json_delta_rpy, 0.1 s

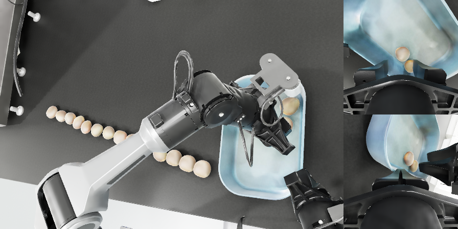R 204 -107 70, 70 40 -59, 49 32 81, 0. L 302 -53 73, 6 -16 -98, 72 69 -7, 49. Camera 172 -218 693, 19 53 -83, 12 -85 -52

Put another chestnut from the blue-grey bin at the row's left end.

{"left": {"position": {"x": -0.3, "y": 0.5, "z": -7.7}, "rotation": {"roll": 0.7, "pitch": 0.6, "yaw": 0.0}, "grip": 0.56}}
